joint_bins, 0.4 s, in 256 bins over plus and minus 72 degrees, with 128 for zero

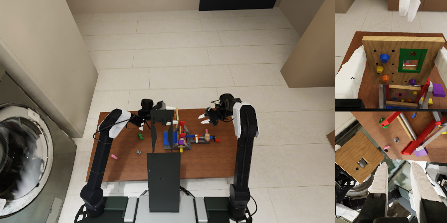R joints 0 100 -86 38 47 43, 401 -207 532, 13 72 -68, -58 -50 -64, 26. L joints -31 119 -83 -29 -53 34, 416 -55 557, 4 -100 -8, -100 -4 2, 83. Camera -175 -26 1455, 57 1 -82, 0 -100 -2

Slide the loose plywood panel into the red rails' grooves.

128 128 128 128 128 128 68 126 137 131 111 122 124 107
